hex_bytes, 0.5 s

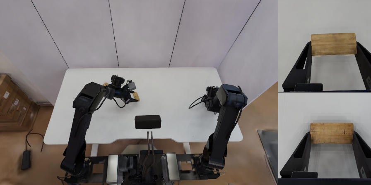R 493 907 545, 44 70 56, 79 0 -61, 59. L -22 859 543, 72 65 23, 30 0 -95, 60. Camera 919, 0 83 56, 100 0 0

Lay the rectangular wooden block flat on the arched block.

80F7F87F3802811809CF084D91CA3E5968029FDCF0
